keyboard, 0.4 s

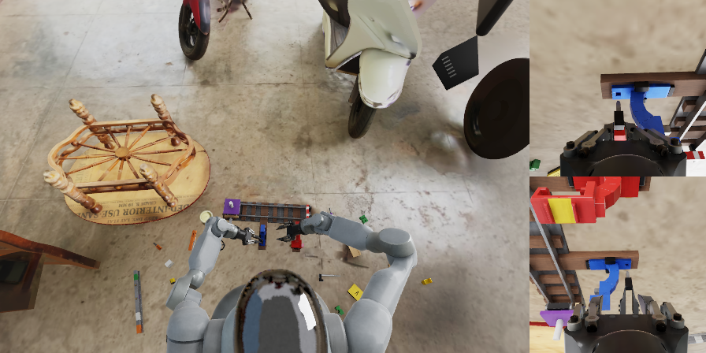R 53 1381 394, -67 74 4, -6 0 -100, 50. L -36 1451 379, 70 71 -5, 7 -1 100, 14. Camera 1541, -1 88 47, 100 1 0

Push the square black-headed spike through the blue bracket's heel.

L> d1 f11 w1 x14
